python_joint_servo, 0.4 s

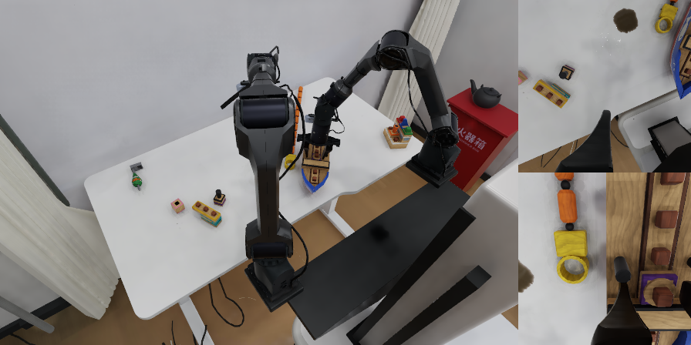R joints 35 126 -60 -4 27 83, 283 -113 82, 2 0 -100, -70 -71 -1, 51. L joints -31 96 -76 2 67 -8, 294 116 308, 7 -5 -100, -44 -90 2, 81. Camera -257 508 932, 53 -37 -77, -57 -82 0
right.servo_j([0.607, 2.193, -1.054, -0.070, 0.463, 1.447])
right.gripper.move(0.051)
left.servo_j([-0.545, 1.683, -1.330, 0.033, 1.163, -0.142])
left.gripper.move(0.081)

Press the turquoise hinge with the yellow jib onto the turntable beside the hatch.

right.servo_j([0.580, 2.020, -1.028, -0.054, 0.610, 1.361])
left.servo_j([-0.401, 1.847, -1.380, -0.003, 1.170, -0.152])
left.gripper.move(0.057)
